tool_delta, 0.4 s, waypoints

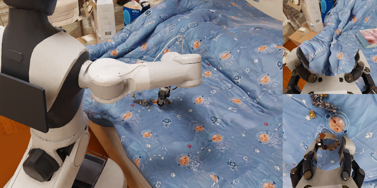R 106 998 1047, -14 99 5, 34 0 94, 57. L -379 826 1298, 52 25 82, 85 -3 -53, 126. Camera 1041, 0 67 74, 100 0 0

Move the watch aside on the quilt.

R496501504500499500483
